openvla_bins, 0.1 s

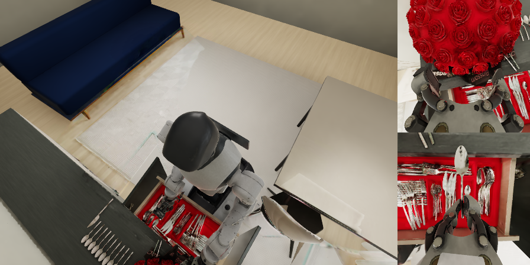R -218 499 1192, -33 84 44, -83 -48 30, 6. L -53 714 922, -59 78 18, -68 -61 40, 121. Camera 1398, 0 -53 -85

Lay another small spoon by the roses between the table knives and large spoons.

128 128 127 128 128 128 0 128 128 128 128 128 128 255
